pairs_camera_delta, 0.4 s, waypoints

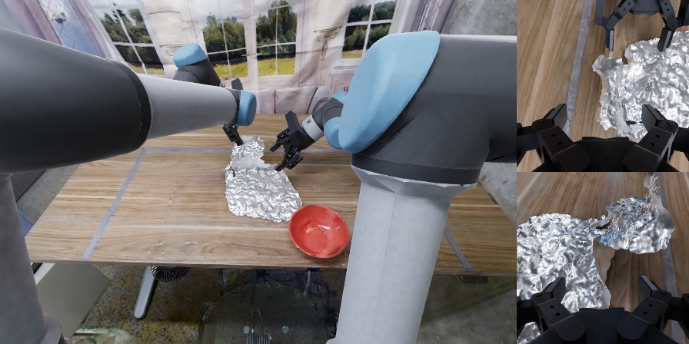R 56 -45 840, -68 53 51, -14 -78 62, 85. L -64 -127 805, 37 54 76, 14 77 -62, 85. Camera 658, 0 -68 -73

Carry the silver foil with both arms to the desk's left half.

R: position x=-26 y=+21 z=+22 rotation rx=-0.3 ry=-0.2 rz=+0.2 grip=-49 | L: position x=+17 y=+20 z=+32 rotation rx=-0.2 ry=-0.1 rz=-0.1 grip=-49
